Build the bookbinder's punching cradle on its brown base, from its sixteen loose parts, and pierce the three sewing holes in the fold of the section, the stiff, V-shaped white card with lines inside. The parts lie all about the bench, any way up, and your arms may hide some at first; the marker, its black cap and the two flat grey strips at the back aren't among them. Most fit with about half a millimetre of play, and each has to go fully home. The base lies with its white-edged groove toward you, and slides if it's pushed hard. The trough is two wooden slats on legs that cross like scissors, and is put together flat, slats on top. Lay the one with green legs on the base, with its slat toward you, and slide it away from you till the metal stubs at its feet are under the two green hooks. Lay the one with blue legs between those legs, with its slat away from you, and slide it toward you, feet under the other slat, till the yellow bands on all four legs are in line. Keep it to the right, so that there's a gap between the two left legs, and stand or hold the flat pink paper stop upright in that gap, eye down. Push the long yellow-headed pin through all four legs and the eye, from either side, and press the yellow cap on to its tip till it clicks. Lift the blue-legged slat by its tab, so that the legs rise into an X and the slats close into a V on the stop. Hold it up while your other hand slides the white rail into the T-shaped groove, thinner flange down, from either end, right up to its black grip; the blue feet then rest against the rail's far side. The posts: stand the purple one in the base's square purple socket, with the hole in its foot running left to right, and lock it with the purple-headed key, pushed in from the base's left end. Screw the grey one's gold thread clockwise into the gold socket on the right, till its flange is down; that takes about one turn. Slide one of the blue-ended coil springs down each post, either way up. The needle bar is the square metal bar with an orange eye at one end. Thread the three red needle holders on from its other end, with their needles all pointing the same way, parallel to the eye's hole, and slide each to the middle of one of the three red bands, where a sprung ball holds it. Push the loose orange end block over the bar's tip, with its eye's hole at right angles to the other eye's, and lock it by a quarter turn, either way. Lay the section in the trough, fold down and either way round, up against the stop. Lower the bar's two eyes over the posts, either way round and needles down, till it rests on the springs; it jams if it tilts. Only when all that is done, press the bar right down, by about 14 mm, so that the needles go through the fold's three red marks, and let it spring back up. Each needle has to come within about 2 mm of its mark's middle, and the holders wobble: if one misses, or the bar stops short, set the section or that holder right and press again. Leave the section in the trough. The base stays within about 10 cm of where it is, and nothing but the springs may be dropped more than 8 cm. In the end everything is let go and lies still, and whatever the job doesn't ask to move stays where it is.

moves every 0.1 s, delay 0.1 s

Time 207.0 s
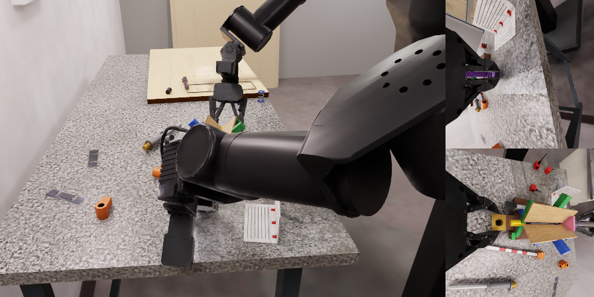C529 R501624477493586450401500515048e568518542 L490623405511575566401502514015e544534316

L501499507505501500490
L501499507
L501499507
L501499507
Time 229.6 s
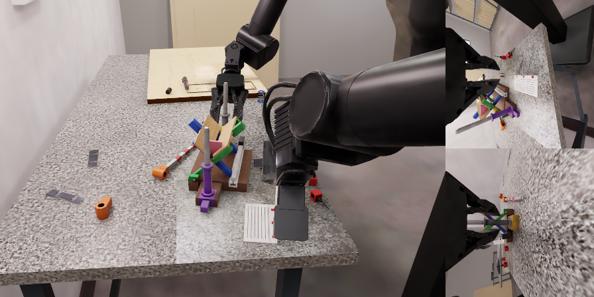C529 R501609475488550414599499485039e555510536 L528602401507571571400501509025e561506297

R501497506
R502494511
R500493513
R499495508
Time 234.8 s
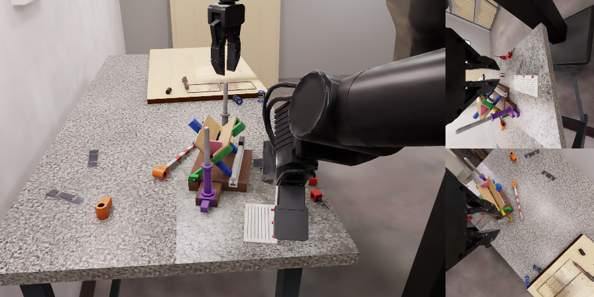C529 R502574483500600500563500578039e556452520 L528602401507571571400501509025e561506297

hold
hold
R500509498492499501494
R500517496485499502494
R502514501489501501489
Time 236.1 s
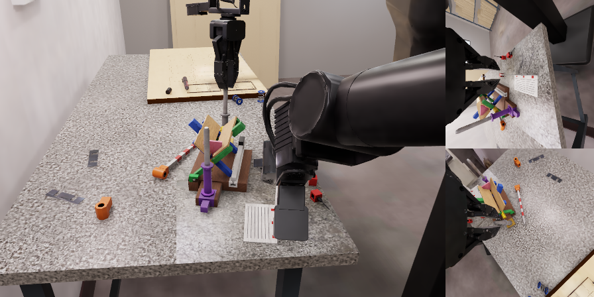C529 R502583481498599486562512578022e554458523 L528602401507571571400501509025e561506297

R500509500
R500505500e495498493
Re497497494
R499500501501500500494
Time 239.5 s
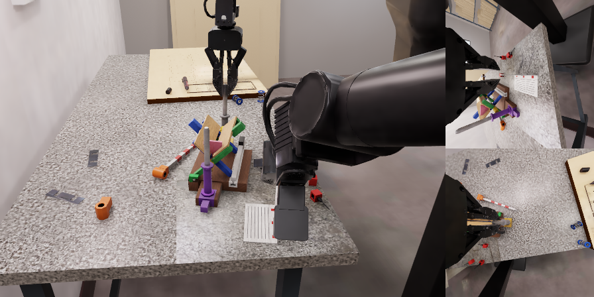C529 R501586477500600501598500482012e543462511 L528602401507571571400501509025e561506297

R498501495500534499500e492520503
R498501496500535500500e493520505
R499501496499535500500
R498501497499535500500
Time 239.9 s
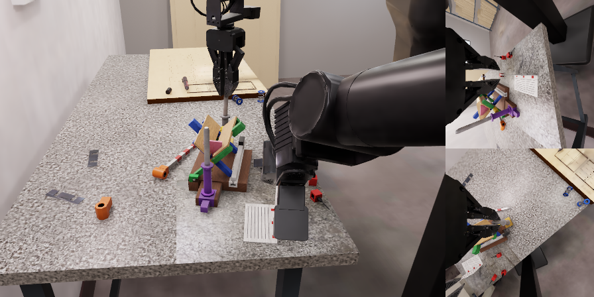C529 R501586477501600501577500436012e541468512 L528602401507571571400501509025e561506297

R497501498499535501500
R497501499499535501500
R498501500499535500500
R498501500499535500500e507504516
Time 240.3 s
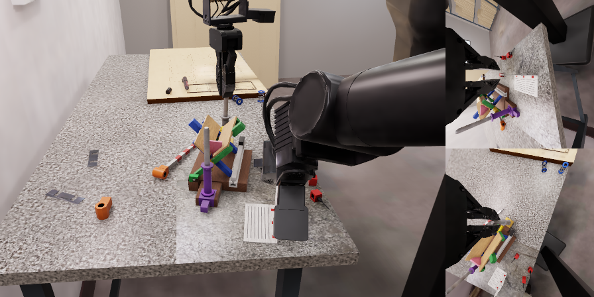C529 R501586476501600501535500406012e541469514 L528602401507571571400501509025e561506297

R499501500500535500500e510505520
R500501500500535500500
R500501500500520501500
R500500500499505501500
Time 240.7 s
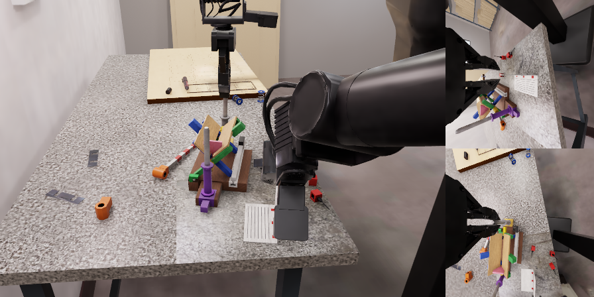C529 R501587476501600500487501401012e544470520 L528602401507571571400501509025e561506297

hold
hold
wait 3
R499500500
R499500500500513500500
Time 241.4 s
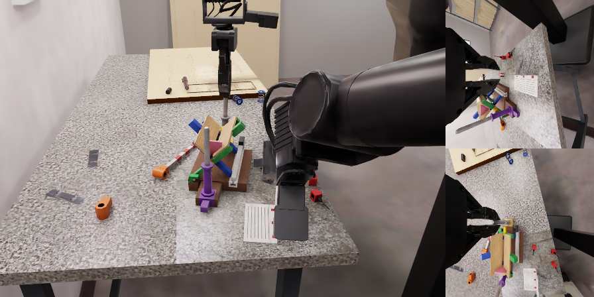C529 R501587476500600500485500401012e545470521 L528602401507571571400501509025e561506297

R499500500500527500500
R501500501500531500500
R502500500500530500500
R502500500500530499500e506506511
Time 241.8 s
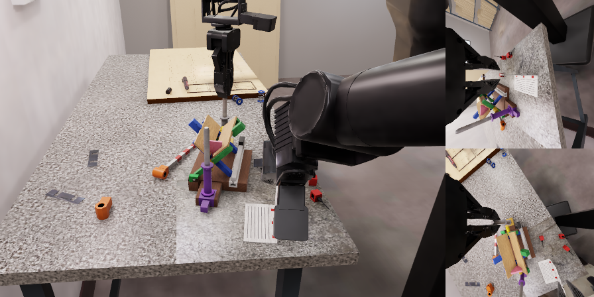C529 R500587476500600500450500413012e547470524 L528602401507571571400501509025e561506297

R502500499500530499500e505508510
R502501498500530500500
R502501498500530500500
R502500498500530500500
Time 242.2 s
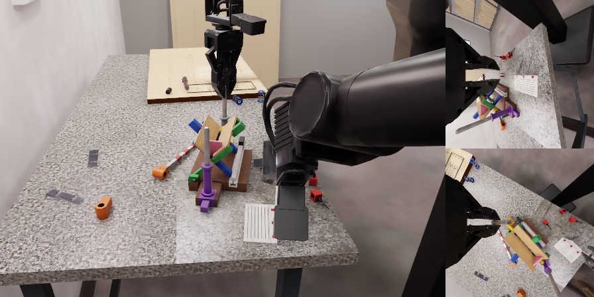C529 R500587477500600500417500444012e549472527 L528602401507571571400501509025e561506297

R502500498499530500500
R502501497499530499500e496515502
R501501497499530499500e494520502
R501501495499517500514
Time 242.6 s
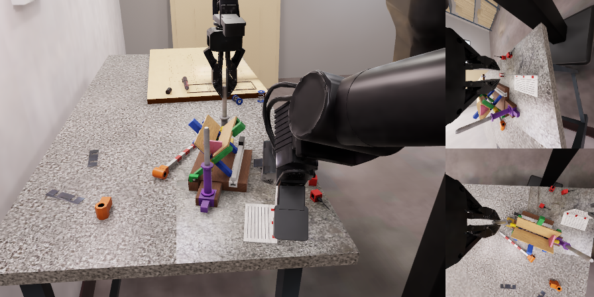C529 R500587477500600500401500487012e548475527 L528602401507571571400501509025e561506297

R501501496499504500514
R501500497500500500511
R502500498500500499505
R502500497
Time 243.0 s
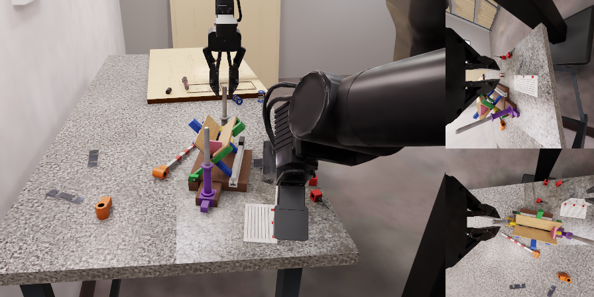C529 R500587477500600500400500497024e547477527 L528602401507571571400501509025e561506297

R502500497
R501500498
R501493498
R501488498
R500485498
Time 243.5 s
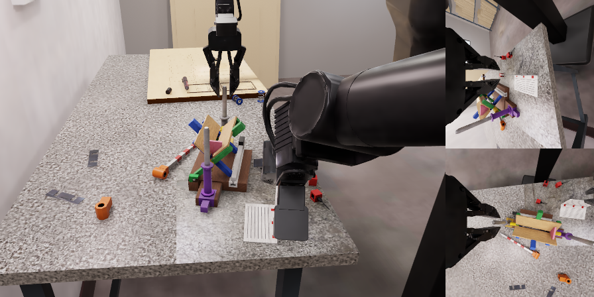C529 R501586477501600500400501496025e547477527 L528602401507571571400501509025e561506297

R500491498
R500492498
R502492498
R501491498
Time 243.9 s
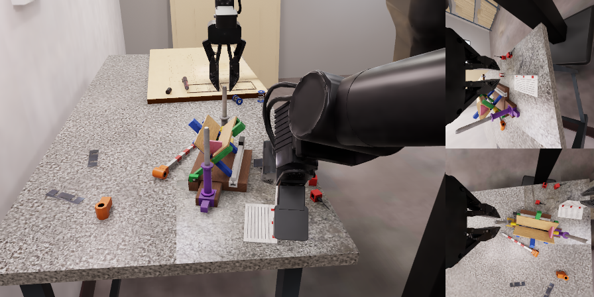C529 R500582476500600500400500496025e548475527 L528602401507571571400501509025e561506297

R501492499
R501492499
R501492498
R501494498
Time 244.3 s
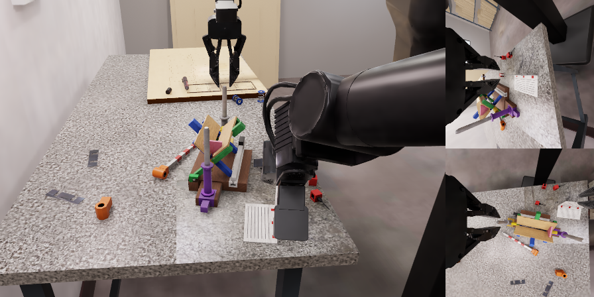C529 R500579477500600500400500496025e549473527 L528602401507571571400501509025e561506297

R501497498
R501499499
R501499499
R501499499
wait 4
R509488514503499501500
R517477530507497501500
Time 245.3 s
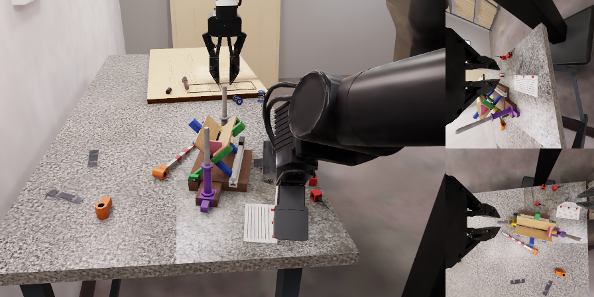C529 R501578477501600501400501496025e550472528 L528602401507571571400501509025e561506297

R517484536509497502500
R516496535510497503500
R519503534510497502500
R512502520506498501500
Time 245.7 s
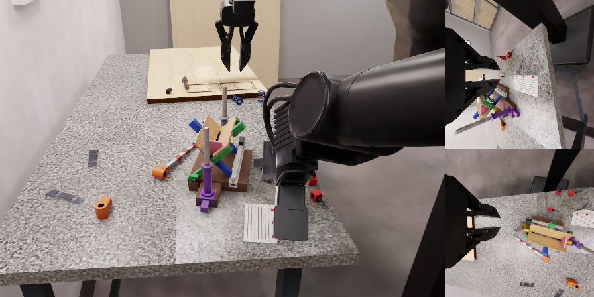C529 R508573491498599513400499492025e557466532 L528602401507571571400501509025e561506297

R511504520506498501506
R513507528508497502506e509502509
R518510533509497501505e511502510
R514507520505498500500
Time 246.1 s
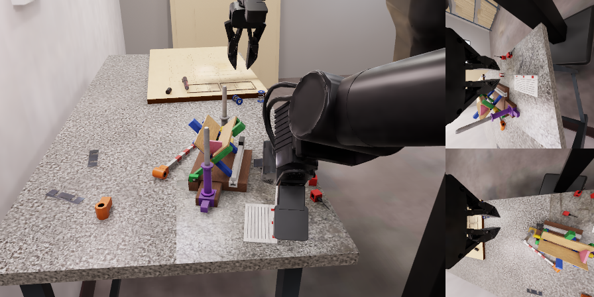C529 R513575501494597523401497488029e561465535 L528602401507571571400501509025e561506297

R512507520505498501507
R512510527508497502507
R519514532509497501505
R512508520506498500500
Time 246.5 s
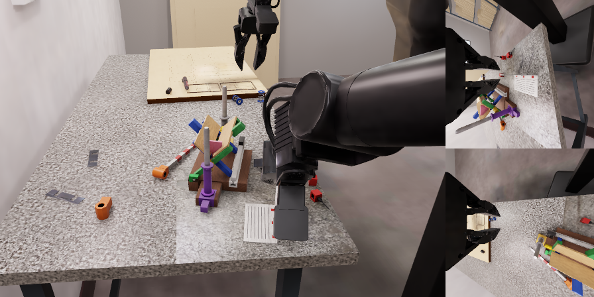C529 R518578510491594532401497484036e563465536 L528602401507571571400501509025e561506297

R512509520506499500507
R511512527508498501507
R519516531508497500505
R513511519505498500500
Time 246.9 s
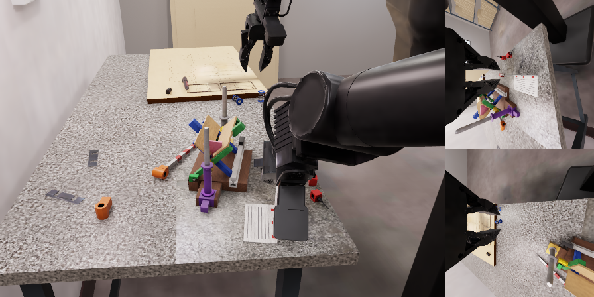C529 R523582520489591540402496480042e563466537 L528602401507571571400501509025e561506297

R513512519506498500507
R512515525507497501507
R520519530508497499505
R513512519505498499500
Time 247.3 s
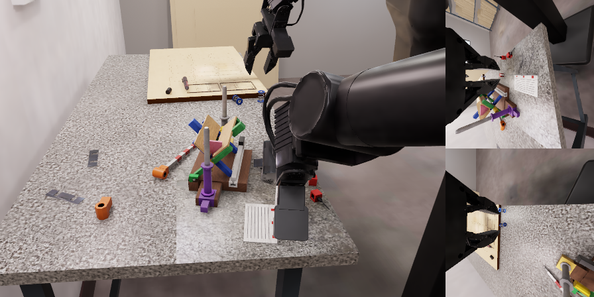C529 R527587530485587548403496477047e562468537 L528602401507571571400501509025e561506297

R513514518505498499500
R511517525507497501500
R518521530509498500500
R513514519506499499500
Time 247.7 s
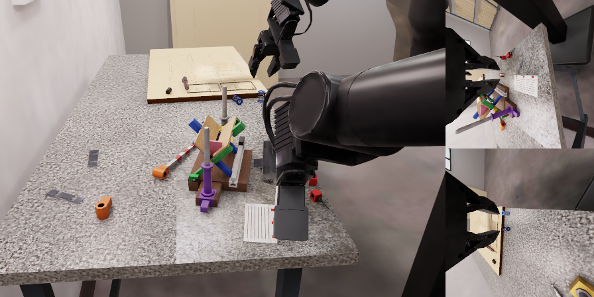C529 R531593539482582555404497473048e560473537 L528602401507571571400501509025e561506297

R512516517505498499500
R508519524506497501500
R515522528507498500500
R511515519505499499500e492517497
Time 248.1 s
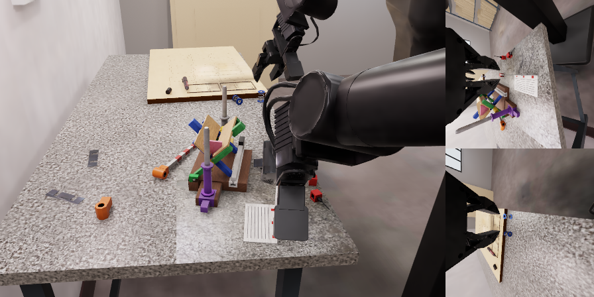C529 R534599548479576561405498470048e557480537 L528602401507571571400501509025e561506297

R508514514503499499500e492513496
R500513513503498501500
R504513513
R504511511502499499500
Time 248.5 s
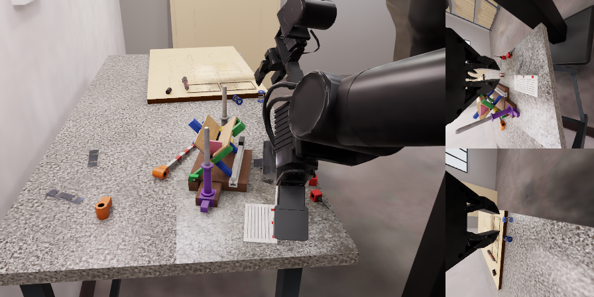C529 R536604554478573564405499469048e555486537 L528602401507571571400501509025e561506297

R503509509
R502507507502499500500
R501506506
R501506505e494504495
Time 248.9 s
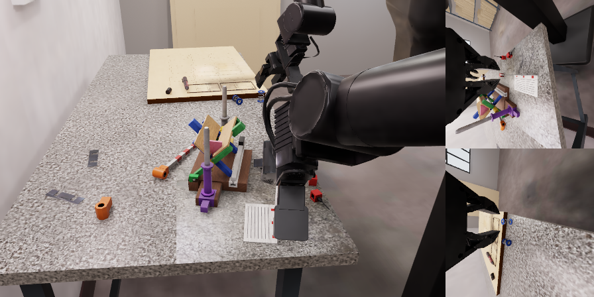C529 R537607557478572566405500468048e555489537 L528602401507571571400501509025e561506297

R501506506e494503495
R498505505501499500500
R501504504
R502502501
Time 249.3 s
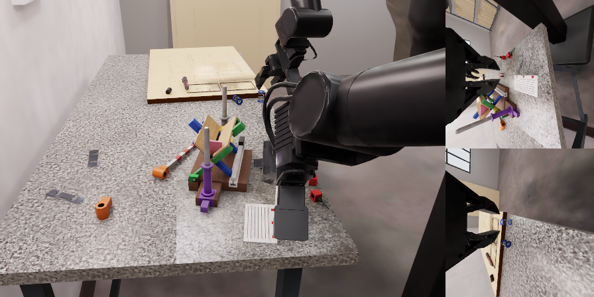C529 R537609559478571566405500468048e554490536 L528602401507571571400501509025e561506297

hold
hold
hold
R498507506501496500489
R497513510501494500489
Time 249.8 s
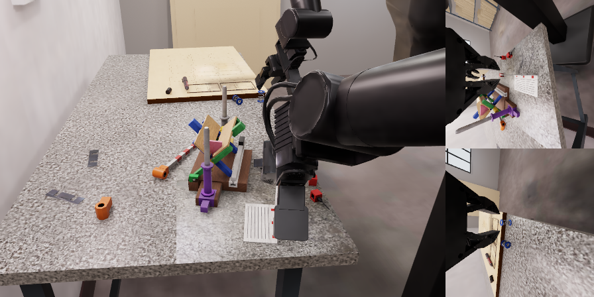C529 R537610560477571566406500467047e553491536 L528602401507571571400501509025e561506297

R500513513501495499491
R499511510500495499500
R498508508500496500500
R500505506
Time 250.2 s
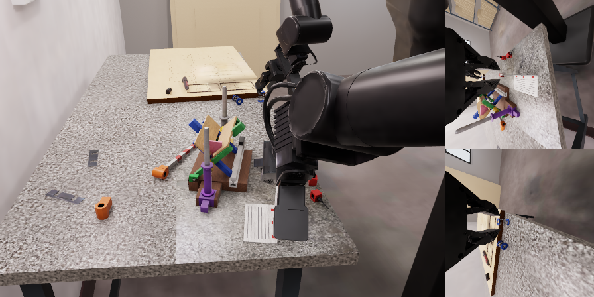C529 R536614564472571565408500460038e553493536 L528602401507571571400501509025e561506297

R500504505
R498505505e495502496
R498506505e495502495
R497505505
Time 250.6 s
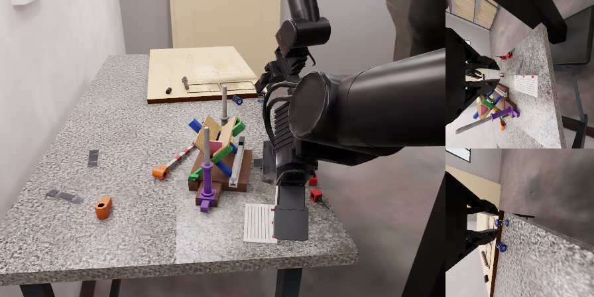C529 R535616566472571564409500460038e552494535 L528602401507571571400501509025e561506297

R499505504
R499503503
hold
R499500500500499500463
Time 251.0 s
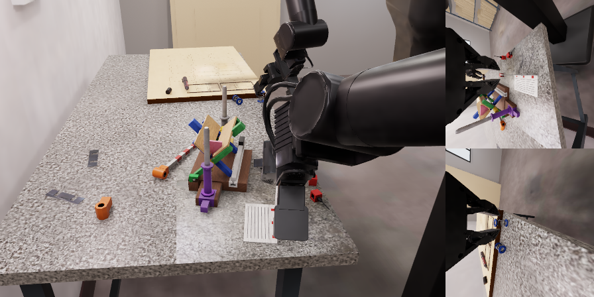C529 R535617567472571565408500460038e552495535 L528602401507571571400501509025e561506297

R499500500500499500463
R500501500500499500473
R500501499500500500477
R500500499500500500477
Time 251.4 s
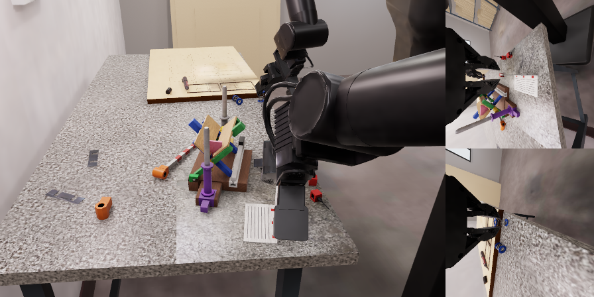C529 R535617567471571564409500459024e552495535 L528602401507571571400501509025e561506297

R500501499500500500477
hold
hold
hold
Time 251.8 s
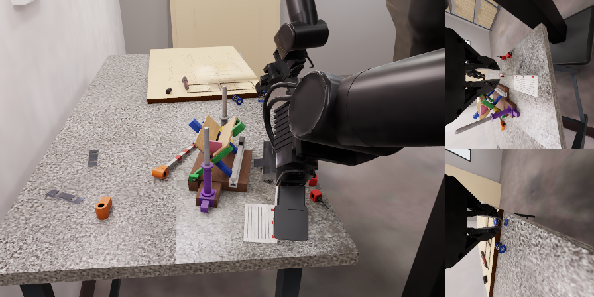C529 R535618567471571565409500459024e552494535 L528602401507571571400501509025e561506297

hold
R500489500
R500478500
R495473488500492500490
R490475476500484501490
R490481469500483500490
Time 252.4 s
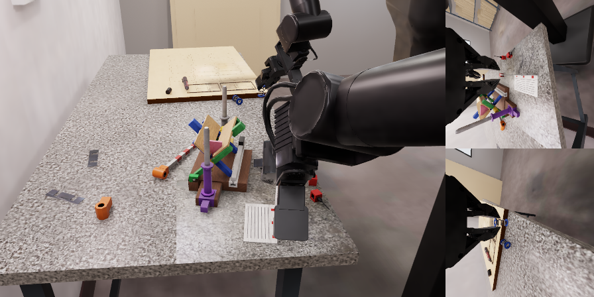C529 R534610563466571562412500453025e550489533 L528602401507571571400501509025e561506297

R489484467500485499490
R489484467499487499490
R493490480500492500490e489493483
R492491480500493500490e489496483
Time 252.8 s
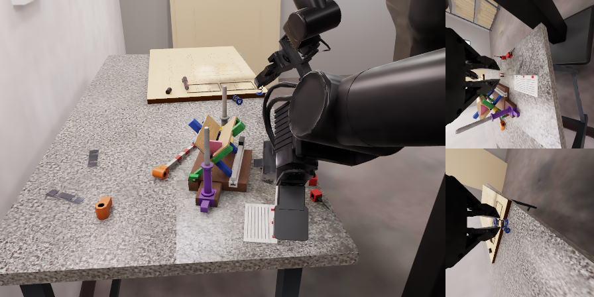C529 R531604551456571555422500437025e543485523 L528602401507571571400501509025e561506297

R489489471500490500490
R488487465500489500490
R492492477500493501490
R493492477500493501490
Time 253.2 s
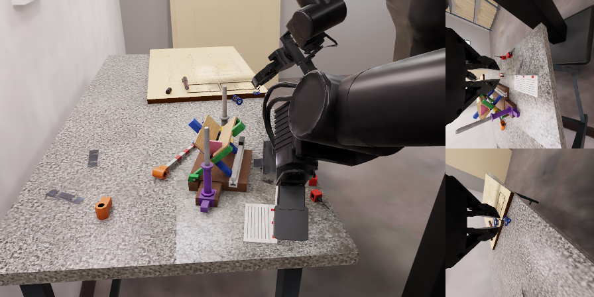C529 R527600541449571549431500428025e539484517 L528602401507571571400501509025e561506297

R493491471500492500490e489496478
R490490464499490499490e487494471
R490493474499492500490
R492491478500493500490
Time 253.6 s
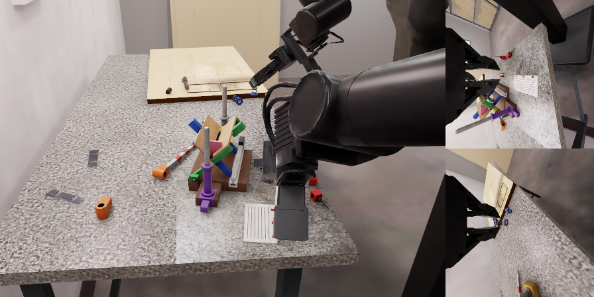C529 R524597530444571543439500421025e535483510 L528602401507571571400501509025e561506297

R491490472500492500490
R488488464499490501490
R490492476499493501490
R490492476500493501490
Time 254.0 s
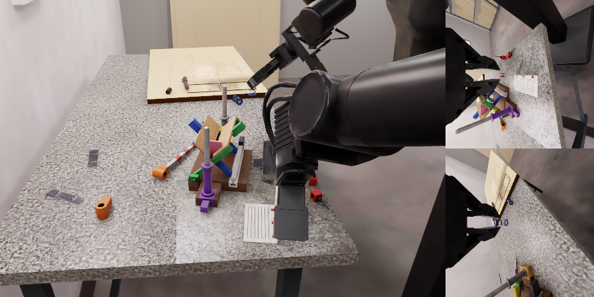C529 R521594519440571537448500415025e532481501 L528602401507571571400501509025e561506297

R490489471501491501490
R487488462500489501490
R491492476499493500490
R492492478500494500490
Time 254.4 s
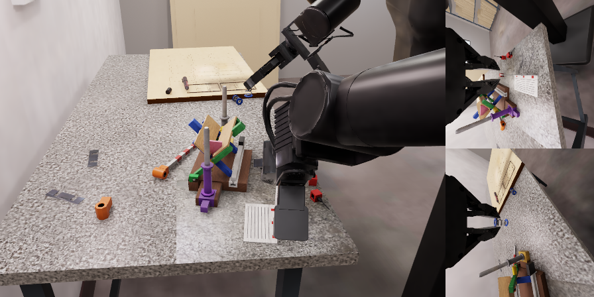C529 R518590508436571530458500409025e531478491 L528602401507571571400501509025e561506297

R491489474501492501490
R489487467499491500490
R495490486500495500490
R499494500
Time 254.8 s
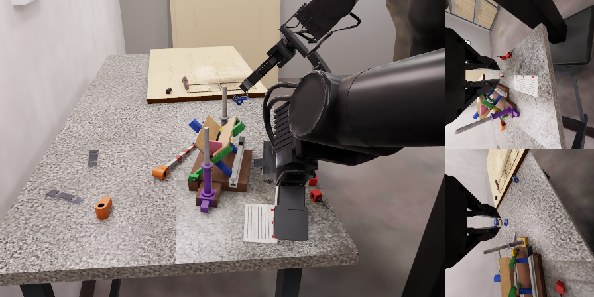C529 R514587496434572521467498405025e532473490 L528602401507571571400501509025e561506297

R500498503
hold
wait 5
R495495486501496501490
R490491472501492502490
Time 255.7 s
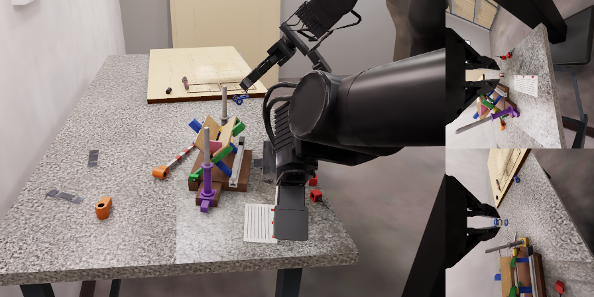C529 R513586495434572520470498405025e533471491 L528602401507571571400501509025e561506297

R491488471503491502490
R494491482503494502490
R493491477503493501490
R491491473502491501490
